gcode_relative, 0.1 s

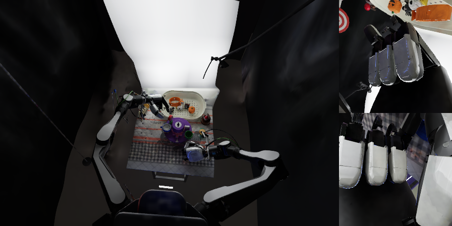R 352 -126 40, 32 10 -94, 32 -95 1, 8, tips 36 87 68, 38 52 73, 22 74 7, 37 72 -7, 50 71 -23. L 517 35 140, -57 -80 -16, 79 -49 -37, 52, tips 23 -110 80, 23 -33 82, 19 -76 9, 34 -74 0, 49 -77 -18. Camera -94 -8 1162, 52 1 -86, 4 -100 1

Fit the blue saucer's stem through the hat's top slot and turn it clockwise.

T1 G91 G1 X-0.7 Y0.8 Z0.0 A0.0 B0.0 C0.0 S0.0
T2 G91 G1 X0.0 Y-1.6 Z2.0 A-0.3 B-0.2 C0.2 S58.4
